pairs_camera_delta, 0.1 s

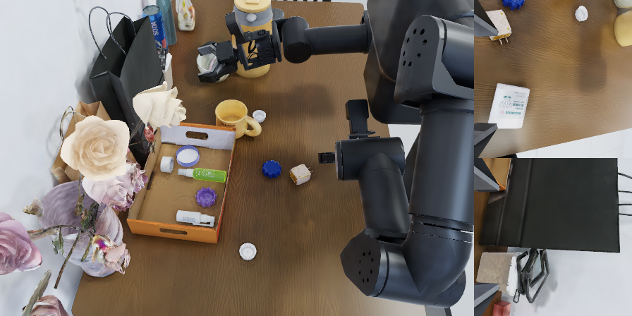R -123 -268 1203, -96 21 17, -7 -80 59, 107. L 278 -3 1072, 1 1 100, 100 -6 -1, 104. Camera 950, -1 -61 -79

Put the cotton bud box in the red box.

L: position x=+17 y=+5 z=+13 rotation rx=+1.0 ry=+1.4 rz=+3.4
